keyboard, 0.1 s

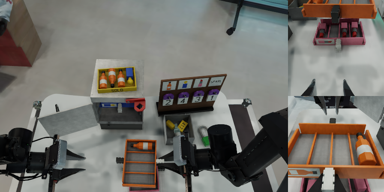R 57 678 242, -94 33 5, 4 -2 100, 12. L -181 702 245, 91 41 12, 11 4 -99, 30. Camera 780, 1 82 58, 100 -1 0

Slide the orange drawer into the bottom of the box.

R> a13 r4 w2 e4 x12 L> a1 f2 w1 e1
